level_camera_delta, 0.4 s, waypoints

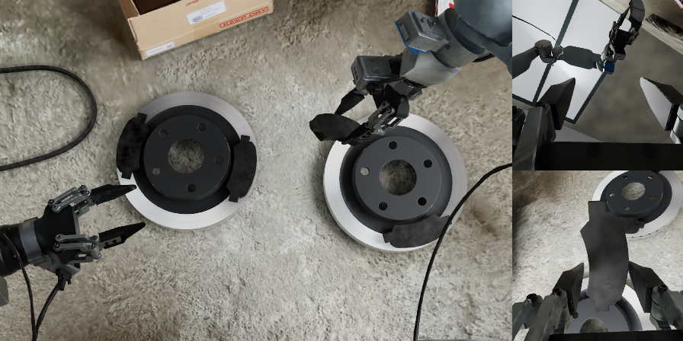R 131 1121 315, -57 75 -32, -22 23 95, 47. L -162 1006 172, 95 -1 32, -27 50 82, 67. Camera 1331, 0 98 22, 100 0 0

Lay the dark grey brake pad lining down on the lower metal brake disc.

R566574558529487457455 L500500500500500500501
